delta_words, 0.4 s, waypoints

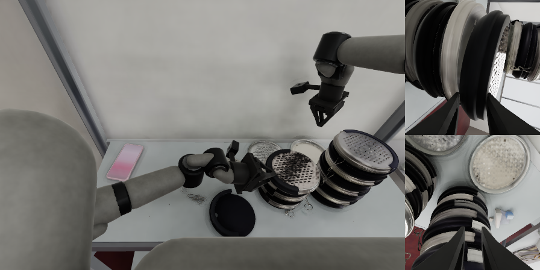R 381 403 468, 17 98 -9, 76 -7 65, 17. L 199 478 318, 91 37 17, 36 -93 11, 28. Base. Camera 618, 2 71 71, 100 -2 0

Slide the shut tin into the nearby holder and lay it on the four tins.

R close 1 L right 1 down 1 away 7 tipaway 1 tipleft 2 close 28 B500500500
